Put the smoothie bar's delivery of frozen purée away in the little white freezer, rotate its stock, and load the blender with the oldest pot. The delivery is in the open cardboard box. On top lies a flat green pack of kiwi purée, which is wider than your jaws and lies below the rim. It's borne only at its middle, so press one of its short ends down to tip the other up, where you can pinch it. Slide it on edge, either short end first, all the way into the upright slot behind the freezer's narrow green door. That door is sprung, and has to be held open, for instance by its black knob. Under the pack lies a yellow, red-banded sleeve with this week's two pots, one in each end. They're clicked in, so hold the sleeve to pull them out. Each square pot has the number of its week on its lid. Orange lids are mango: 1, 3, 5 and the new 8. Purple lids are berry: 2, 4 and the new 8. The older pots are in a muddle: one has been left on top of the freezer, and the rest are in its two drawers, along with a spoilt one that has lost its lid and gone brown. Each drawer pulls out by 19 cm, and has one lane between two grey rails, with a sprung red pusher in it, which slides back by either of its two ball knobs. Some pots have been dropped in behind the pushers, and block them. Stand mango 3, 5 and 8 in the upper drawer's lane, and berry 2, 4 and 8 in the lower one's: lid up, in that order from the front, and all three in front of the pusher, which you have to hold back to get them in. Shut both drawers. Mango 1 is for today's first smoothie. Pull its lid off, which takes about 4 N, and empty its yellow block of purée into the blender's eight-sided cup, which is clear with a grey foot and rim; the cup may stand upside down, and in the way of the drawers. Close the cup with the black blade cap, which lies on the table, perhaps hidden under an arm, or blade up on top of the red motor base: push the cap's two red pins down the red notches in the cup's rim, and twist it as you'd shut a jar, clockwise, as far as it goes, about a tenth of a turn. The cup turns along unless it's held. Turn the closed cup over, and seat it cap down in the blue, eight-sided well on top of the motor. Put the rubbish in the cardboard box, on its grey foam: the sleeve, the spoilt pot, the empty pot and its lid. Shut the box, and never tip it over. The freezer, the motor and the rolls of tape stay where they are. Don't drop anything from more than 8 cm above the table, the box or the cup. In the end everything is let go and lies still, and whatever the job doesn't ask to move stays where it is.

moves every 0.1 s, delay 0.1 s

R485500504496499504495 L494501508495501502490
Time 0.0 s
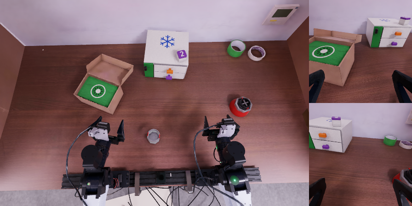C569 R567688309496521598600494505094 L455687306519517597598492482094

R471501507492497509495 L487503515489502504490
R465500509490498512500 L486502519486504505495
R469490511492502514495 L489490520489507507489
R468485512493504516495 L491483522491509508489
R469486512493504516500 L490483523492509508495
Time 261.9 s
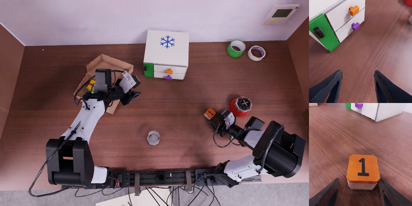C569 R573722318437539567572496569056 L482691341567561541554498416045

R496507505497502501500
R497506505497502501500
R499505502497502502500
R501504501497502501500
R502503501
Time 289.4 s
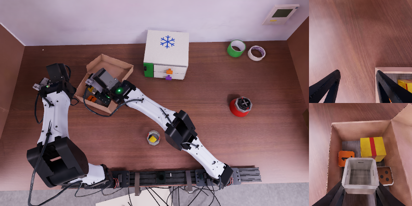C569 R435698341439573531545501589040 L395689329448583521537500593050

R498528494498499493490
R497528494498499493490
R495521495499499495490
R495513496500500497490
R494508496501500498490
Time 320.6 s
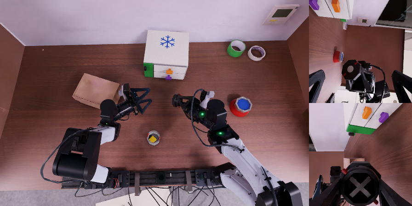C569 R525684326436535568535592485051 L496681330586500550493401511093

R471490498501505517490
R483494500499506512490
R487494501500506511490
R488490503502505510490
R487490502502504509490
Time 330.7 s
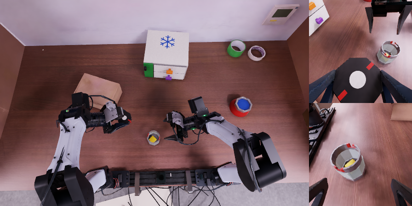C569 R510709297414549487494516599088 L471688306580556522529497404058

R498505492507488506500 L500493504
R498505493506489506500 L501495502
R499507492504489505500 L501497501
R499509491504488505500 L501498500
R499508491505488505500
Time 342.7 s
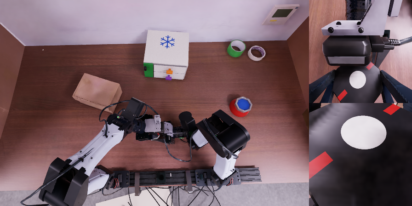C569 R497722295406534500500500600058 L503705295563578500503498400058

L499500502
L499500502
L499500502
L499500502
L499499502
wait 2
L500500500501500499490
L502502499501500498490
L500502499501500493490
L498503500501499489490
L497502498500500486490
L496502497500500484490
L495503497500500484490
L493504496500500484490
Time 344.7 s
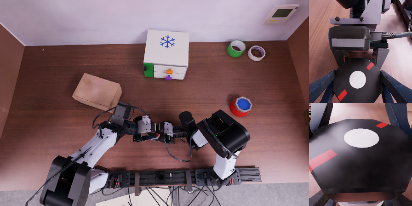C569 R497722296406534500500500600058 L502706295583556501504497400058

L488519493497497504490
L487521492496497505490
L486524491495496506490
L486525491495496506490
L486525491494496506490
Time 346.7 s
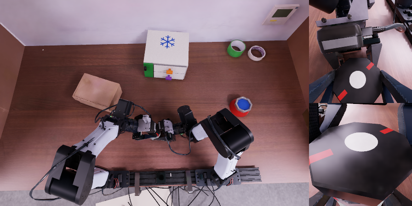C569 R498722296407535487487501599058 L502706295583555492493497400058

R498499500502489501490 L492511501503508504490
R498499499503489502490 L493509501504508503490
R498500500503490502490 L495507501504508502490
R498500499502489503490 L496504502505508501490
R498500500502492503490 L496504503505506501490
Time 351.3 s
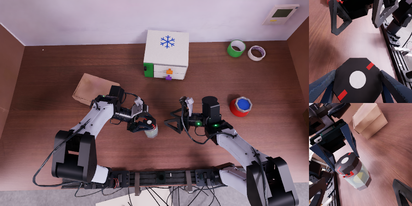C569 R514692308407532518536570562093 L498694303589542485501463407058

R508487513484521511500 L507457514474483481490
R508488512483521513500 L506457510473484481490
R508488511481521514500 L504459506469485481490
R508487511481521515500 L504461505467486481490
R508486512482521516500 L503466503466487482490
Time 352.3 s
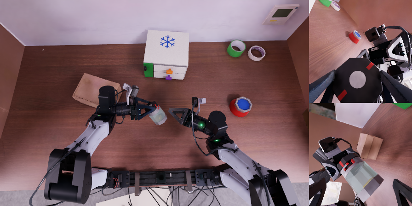C569 R517684313414513549525595517093 L499680317597515517522424439058

R511483515486523518500 L502494505465490488490
R512482515486523518500 L502496508467489488490
R511485513491518514500 L502497510470488489490
R511489511495513509500 L502500510470488489490
R509494508498509505500 L503501511471488489490
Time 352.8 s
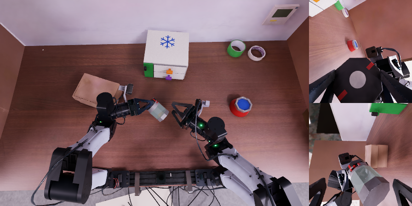C569 R519680316423509564509600497093 L497680321594510532520406472058

R506493506500506503500 L503500512473488489490
R505493504501505502500 L504499509480493492490
R504492504502504502500 L504499508483493492490
R503494503502503501500 L504498508484493493490
R502496502 L505498507485494493490
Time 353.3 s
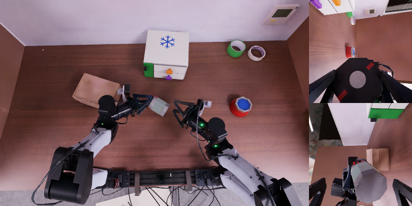C569 R520679317427508568506600494093 L497681325589512544513401501057

R501497501 L504498508485493493490
R500497500 L504497508485493492490
L504496507486493492490
L505495504490496494490
L505494501494499496490
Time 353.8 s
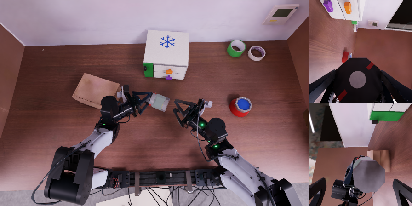C569 R521678318428507569505600495093 L496683329583515553505402520057

L506492499497502497490
L506490498500503497490
L507489497501504497490
L507489497501504497490
L507489498502504498490
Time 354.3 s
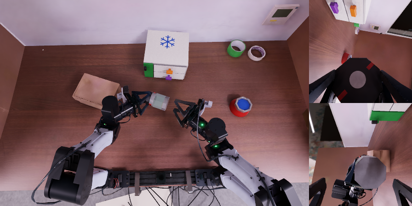C569 R521678318428507569505600495093 L496684329582517555503403526057

L505489498502503498490
L504489499503503499490
L503490500503502499490
L502492501503502499490
L501494502
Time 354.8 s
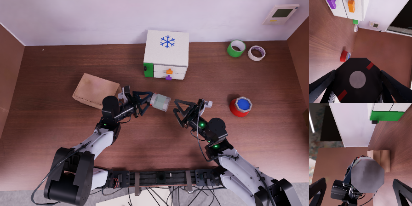C569 R521678318428507569505600495093 L497683328584516553502403525058

L501497502
hold
L499501501
L499502501
L499502501
L499502501
L499502501
L499502501
L500502501
L500502501
L500502501
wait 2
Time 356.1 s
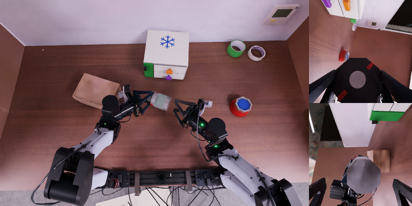C569 R521678318428507569505600495093 L498681329584514552502403523058

hold
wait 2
R492500504502501500500
R485501507
R483505511502502499500
R491505511501503499500
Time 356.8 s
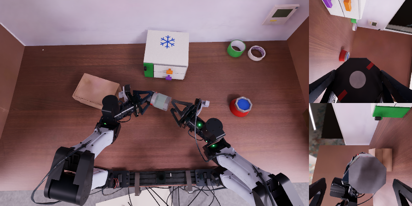C569 R517678318426505567505600498093 L498681329584514552502403523058

R493504511501504499500
R493504510501503500500
R492504509
R494505509
R494504508
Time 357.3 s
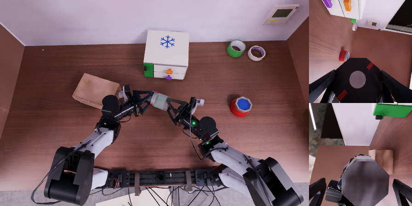C569 R513679320427504568505600500093 L498681329584514552502403523058

R494503508
R493504508
R496504507
R499503505
R500502504
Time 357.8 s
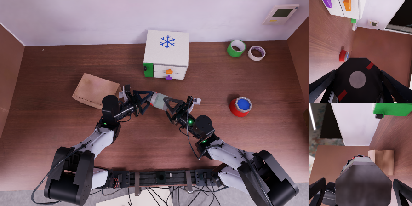C569 R510680321427504568505600500093 L498681329584514552502403523058

R500502504
R500502504
R500502504
R501502503
R501500502
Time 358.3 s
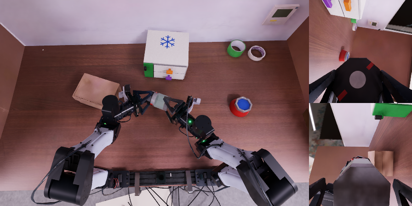C569 R510680322428505569506600499093 L498681329584514552502403523058

hold
hold
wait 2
R500501500500501500460
R500501500500501500460
R500501500500500500467
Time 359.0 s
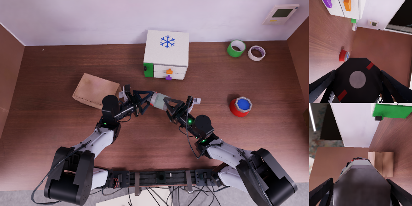C569 R510680323428504570506600500066 L498681329584514552502403523058

R500501499500500500482
R500501499500500500483
R500501499500500500483
L500500500499500500525
L500500500499500500525
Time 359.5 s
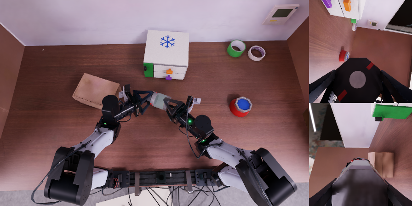C569 R510680323429504570505600500058 L498681329584514552502403523061

L500501499499500501518
L500503498
L499503498
hold
hold
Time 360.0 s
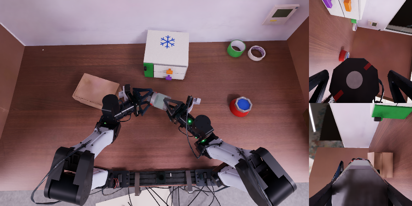C569 R510681323429505570506600499058 L498681329584515552502403524082

L485501502
L471501507
L461501509502500500500
L474499504503502500500
R512500500498500495490 L476502493501504500500
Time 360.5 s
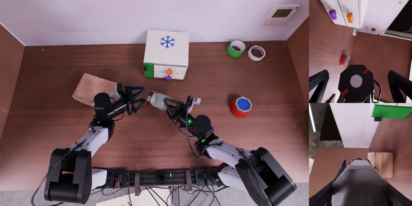C569 R510681323429505570506600499058 L488681332582515556501403524082

R524501501497499490490 L472504485500505500500
R533496503498499488490 L464502481501504500500
R523488503503498492490 L477499481503505500500
R522486502503495490490 L493501483503507500500
R528486503501495487490 L502505486501506500500
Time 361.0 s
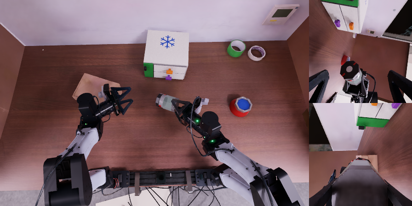C569 R520686322432522570520597488058 L476680331581514556501403524082

R527482505503495488490 L502507489499504500500
R527474506506493488490 L501507491499503500500
R530477506504492486490 L500506492
R527479505504493487490 L500506493
R528478506506492486490 L500506494
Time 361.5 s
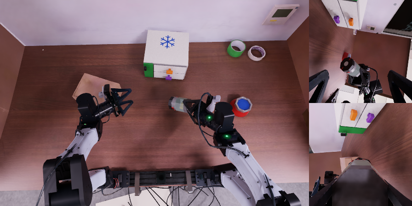C569 R535689322438543566538589477058 L476680329583514553502403522082

R532479505505492485490 L501505495
R529480506505493487490 L500503497
R530481508505492486490 L500502499
R533487507502492484490
R530489507502493486490
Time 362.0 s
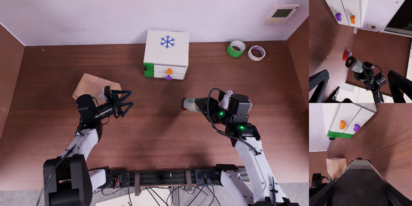C569 R549688322446559560555579473058 L476682327584514552502403523082

R532488508503493485490
R537489508501493483490
R535490508501495484490
R538491509501495483490
R541493507499495482490
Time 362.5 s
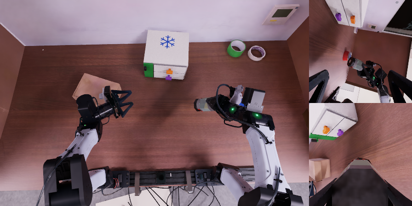C569 R563688322456572554571565471058 L476682327584514552502403523082

R537494507499496484490
R540495507499496483490
R543495505497496482490
R539495506497497485490
R541496505497497483490
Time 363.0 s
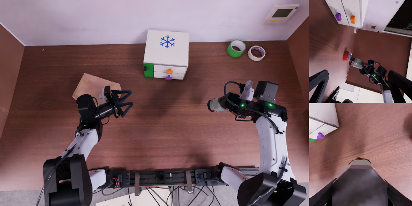C569 R578688323471583548584546470058 L476682327584514552502403523082

R543496504495497483490
R540496503496498485490
R542497504495498484490
R540497502495498484490
R540497502495498485490
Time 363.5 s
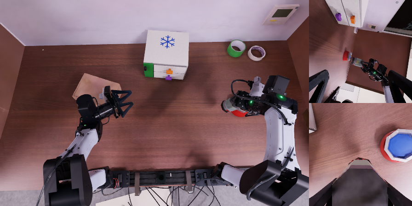C569 R593689324488590542592526470058 L476682327584514552502403523082

R529497500496499489490
R525497500496499491490
R523496501497500492490
R523496501497500493490
R521496501497500493490
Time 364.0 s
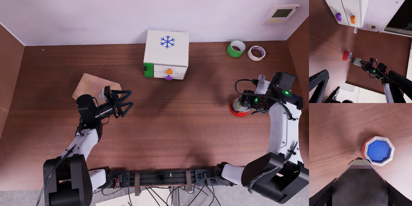C569 R602689324500593537595511471058 L476682327584514552502403523082

R519496501498500494490
R517496501498501495490
R517496501498501496490
R517495502498501496490
R517495501499501496490
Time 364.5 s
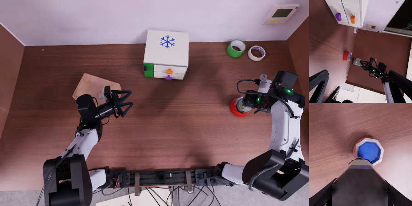C569 R607689324506594534596504472058 L476682327584514552502403523082

R513496501499501497490
R510496501
R508495502
R508496502
R507495503
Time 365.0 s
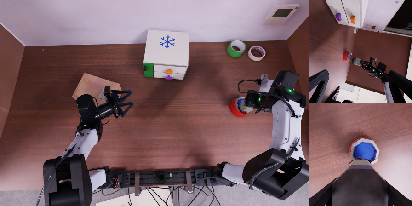C569 R609689324509594533596501472058 L476682327584514552502403523082

R506497501
R503498500
hold
hold
hold
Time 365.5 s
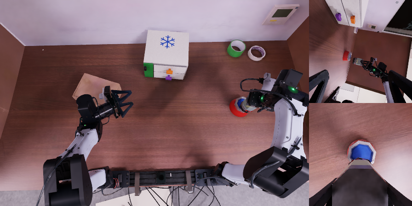C569 R611688325510594534596500471058 L476682327584514552502403523082

hold
R502504508
R504508515
R505510519501500501490
R504508518
R502507512
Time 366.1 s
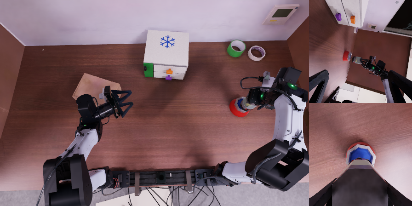C569 R613691328509594532596501471058 L476682327584514552502403523082

R500506508
R499508505
R497511503
R496515501
R495518499
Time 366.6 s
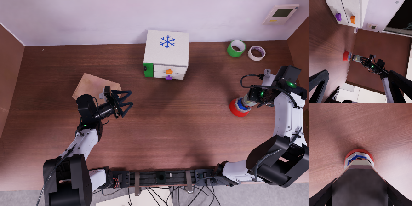C569 R615692332511593535596500471058 L476682327584514552502403523082

R494519497498500502490
R494517496497500502490
R493514496498500502490
R494512496
R494511496
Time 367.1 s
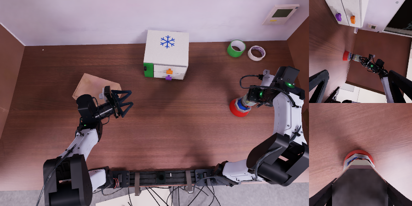C569 R615694332511593536596500471058 L476682327584514552502403523082

R493511496
R494508497
R495504499
R497501500
R497500501
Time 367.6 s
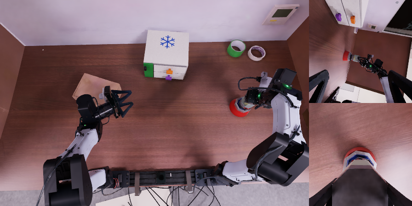C569 R614697331510594534596501471058 L476682327584514552502403523082

R498499500
R499498501
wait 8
R500502501
R500505501
R500507501
R499510498
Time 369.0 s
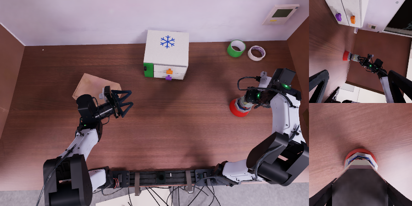C569 R614697332510593535596501471058 L476682327584514552502403523082

R498512498
R498513498
R498510498
R499507499
R499506499
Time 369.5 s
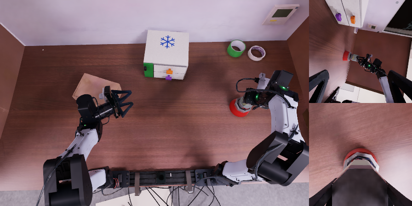C569 R613699332510593535596501471058 L476682327584514552502403523082

R499506499
R499506499
R499506499
R499505499
R499505499
R499504499
R499504499
R499503499
R499503499
R499503499
R499503499
R499503499
R499503499
R499503499
R499503499
R499503499
R499502499499500501528
R499502499499499501528
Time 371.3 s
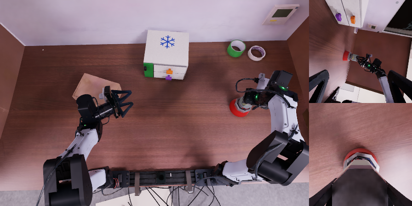C569 R613700332510593535596501471062 L476682327584514552502403523082

R500501499499499500519
R501496499
R502495500
R502495500
R504481503503500498500
R505467507506500497500
